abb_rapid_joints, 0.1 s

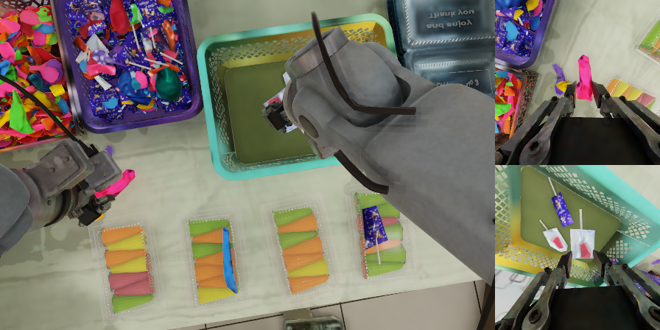R joints 41 80 -115 63 -43 41 -5, 644 -91 87, 21 11 -97, -47 88 0, 41. L joints -44 -63 120 -73 -81 28 34, 563 210 59, 6 -13 -99, -90 -44 1, 28. Camera 506 -12 783, 7 -1 -100, -19 -98 0
T_ROB_R: MoveAbsJ [41.4,80.0,-114.6,63.0,-42.8,40.8,-4.6], vmax, fine, tool0;
T_ROB_R: g_MoveTo 41.1;
T_ROB_L: MoveAbsJ [-43.7,-63.0,119.7,-72.9,-81.5,28.3,33.5], vmax, fine, tool0;
T_ROB_L: g_MoveTo 27.8;

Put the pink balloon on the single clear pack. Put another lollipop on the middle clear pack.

T_ROB_R: MoveAbsJ [41.5,79.8,-114.6,63.0,-42.8,40.8,-4.7], vmax, fine, tool0;
T_ROB_R: g_MoveTo 0.0;
T_ROB_L: MoveAbsJ [-46.1,-63.8,122.5,-75.6,-87.7,28.9,29.8], vmax, fine, tool0;
T_ROB_L: g_MoveTo 0.0;
